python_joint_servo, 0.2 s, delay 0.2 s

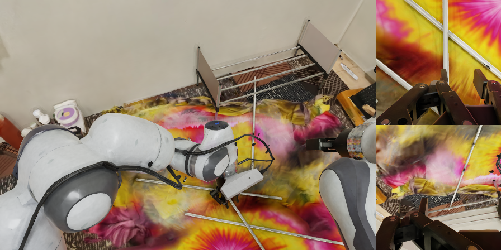R joints -4 -63 -8 -161 -3 127 -8, 349 -365 378, 48 -1 -88, 1 100 0, 88. L joints -14 24 -35 -126 -17 139 -65, 288 -145 65, -37 -22 -90, -50 86 0, 38. Camera -2 -3 1009, 55 2 -84, 1 -100 -1
right.servo_j([-0.071, -1.094, -0.132, -2.806, -0.058, 2.209, -0.142])
right.gripper.move(0.088)
left.servo_j([-0.250, 0.422, -0.615, -2.197, -0.293, 2.424, -1.143])
left.gripper.move(0.038)

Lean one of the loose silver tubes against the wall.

left.servo_j([-0.293, 0.478, -0.583, -2.160, -0.263, 2.451, -1.172])
